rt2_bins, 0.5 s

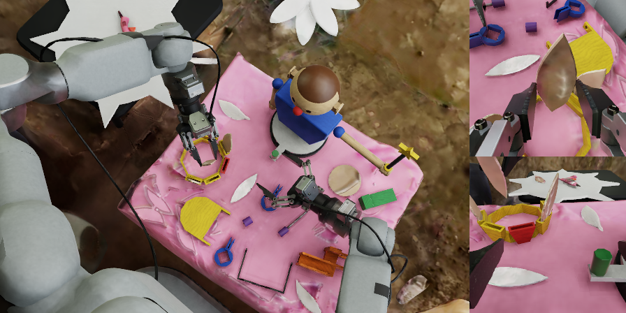R 435 116 83, 1 97 -26, 100 -1 0, 100. L 347 242 122, -33 -56 -76, -91 39 11, 36. Camera 158 -1 1275, 20 16 -97, 64 -77 0

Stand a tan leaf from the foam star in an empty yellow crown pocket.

0 128 128 128 128 128 128 0 121 115 122 115 140 129 255
